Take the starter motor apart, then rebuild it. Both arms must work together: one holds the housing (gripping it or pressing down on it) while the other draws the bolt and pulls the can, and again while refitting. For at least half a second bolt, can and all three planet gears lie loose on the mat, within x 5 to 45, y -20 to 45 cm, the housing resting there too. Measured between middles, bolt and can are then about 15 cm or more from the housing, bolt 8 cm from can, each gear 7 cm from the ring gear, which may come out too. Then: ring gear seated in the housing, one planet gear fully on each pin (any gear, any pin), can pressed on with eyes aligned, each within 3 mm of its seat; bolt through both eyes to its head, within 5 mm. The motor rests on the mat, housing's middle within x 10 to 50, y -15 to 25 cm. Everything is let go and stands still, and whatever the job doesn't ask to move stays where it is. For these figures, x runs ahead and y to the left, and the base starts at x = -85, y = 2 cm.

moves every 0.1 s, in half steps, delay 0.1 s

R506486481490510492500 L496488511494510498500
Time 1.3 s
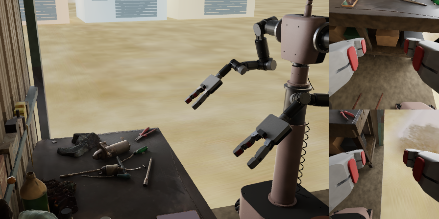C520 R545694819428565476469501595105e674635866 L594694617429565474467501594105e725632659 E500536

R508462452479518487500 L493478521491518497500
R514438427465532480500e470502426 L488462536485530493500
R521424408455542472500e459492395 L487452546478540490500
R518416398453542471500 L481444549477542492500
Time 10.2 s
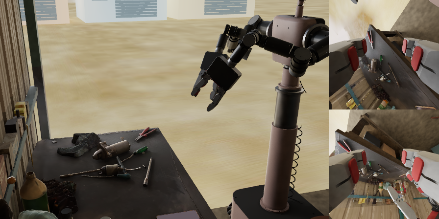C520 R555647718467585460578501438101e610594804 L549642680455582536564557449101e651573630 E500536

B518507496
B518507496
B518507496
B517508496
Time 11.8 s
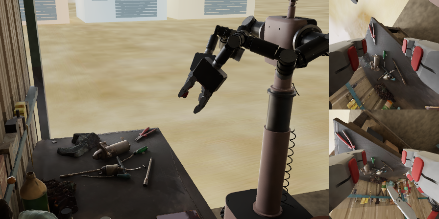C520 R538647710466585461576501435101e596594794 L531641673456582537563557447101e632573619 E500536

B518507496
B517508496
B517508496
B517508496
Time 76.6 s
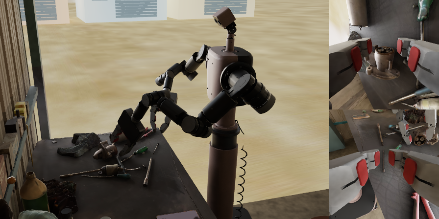C520 R491688691482556419402500521027e532629830 L439700662460579547552562441072e529635581 E500536

hold
R500500500500500500506
R500502500500500500505
hold
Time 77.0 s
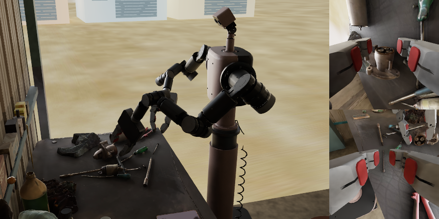C520 R491688691483556419402500521033e532629830 L439700662460579547552562441072e529635581 E500536

hold
hold
hold
R500500500500500500505
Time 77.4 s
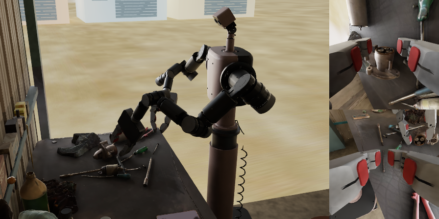C520 R491688691483556419402500521025e532629830 L439700662460579547552562441072e529635581 E500536

R500500500500500500507
hold
hold
hold
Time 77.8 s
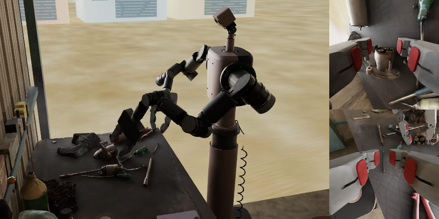C520 R491688691483555419402500521032e532629830 L439700662460579547552562441072e529635581 E500536

hold
R500500502500500500505
R500500500500500500505
L498506504500502500495
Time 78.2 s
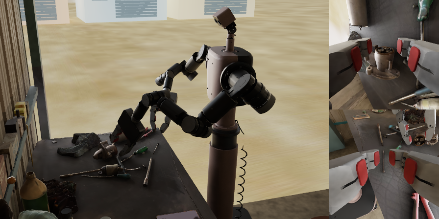C520 R491688691482555419402500521032e532629830 L439700662460579547552562441072e528634581 E500536

L495510508498504500495
L496508502
L496502500
L498502500500500500484
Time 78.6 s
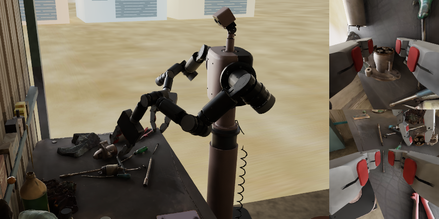C520 R491688691482555419402500521025e532629830 L438701663461579546551561439066e528634582 E500536

R502500500500500500507 L498500500500500500483
R500500500500500500506 L498500498500500500505
hold
hold
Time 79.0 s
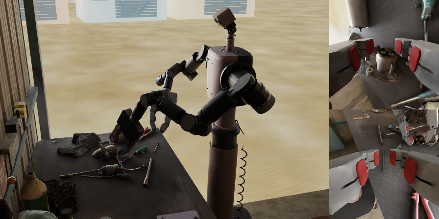C520 R491688691482555419402500521032e532629830 L438701664461579547551562440049e528633583 E500536

hold
hold
R500502502500500500506
R500502502500500500505
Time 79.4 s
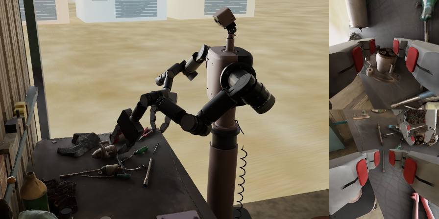C520 R491688691482555419402500521032e532629830 L438701664461579547551562440049e528633583 E500536

R502500500
hold
hold
hold
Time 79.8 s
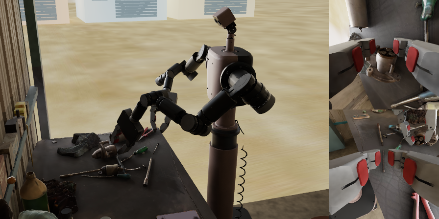C520 R491688691482555419402500521025e532629830 L438701664461579547551562440049e528633583 E500536

R500502500500500500506
R500500500500500500505
hold
hold
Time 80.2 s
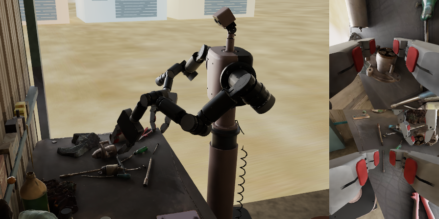C520 R491688691482555419402500521032e532629830 L438701664461579547551562440049e528633583 E500536

hold
hold
R500502500500500500506
R500502500500500500505
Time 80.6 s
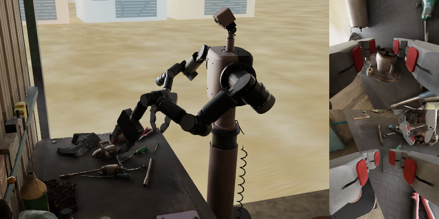C520 R491688691482555419402500521030e532629830 L438701664461579547551562440049e528633583 E500536

hold
hold
hold
hold
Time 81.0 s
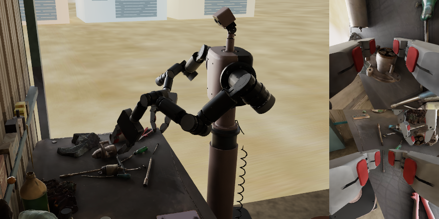C520 R491688691482555419402500521027e532629830 L438701664461579547551562440049e528633583 E500536

R500500500500500500505
R500500500500500500506
hold
hold
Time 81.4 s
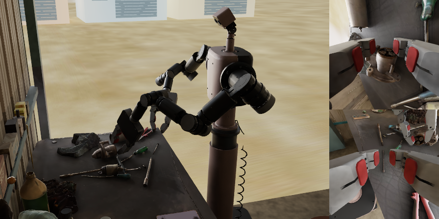C520 R491688691482555419402500521033e532629830 L438701664461579547551562440049e528633583 E500536

hold
hold
R500500500500500500506
R500500500500500500506
